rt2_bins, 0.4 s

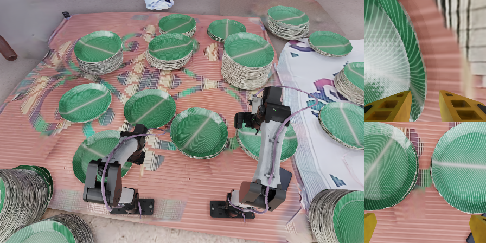R 285 -279 299, 46 1 -89, -3 -100 -2, 94. L 205 252 57, 4 27 -96, -18 -94 -28, 27. Camera -185 -5 982, 57 2 -82, 3 -100 0

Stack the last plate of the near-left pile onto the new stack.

0 128 128 128 128 128 128 0 128 130 122 128 128 128 178
